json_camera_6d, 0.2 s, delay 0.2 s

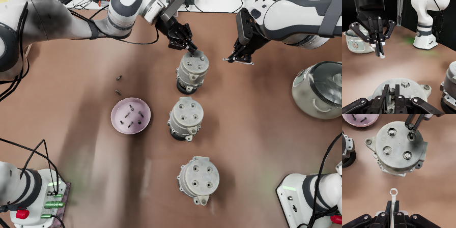R 242 -220 753, -38 31 87, 1 -94 34, 7. L 87 -261 754, 75 62 22, -52 77 -37, 13. Camera 838, 2 -37 -93
{"right": {"position": [0.242, -0.220, 0.753], "rotation": [-0.923, -0.138, -0.359, 0.007, -0.940, 0.342], "gripper": 0.007}, "left": {"position": [0.087, -0.261, 0.754], "rotation": [0.400, -0.163, -0.902, -0.523, 0.768, -0.371], "gripper": 0.013}}

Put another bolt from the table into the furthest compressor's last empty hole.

{"right": {"position": [0.242, -0.220, 0.753], "rotation": [-0.923, -0.138, -0.359, 0.007, -0.940, 0.342], "gripper": 0.000}, "left": {"position": [0.086, -0.267, 0.754], "rotation": [0.393, -0.199, -0.898, -0.520, 0.757, -0.395], "gripper": 0.000}}
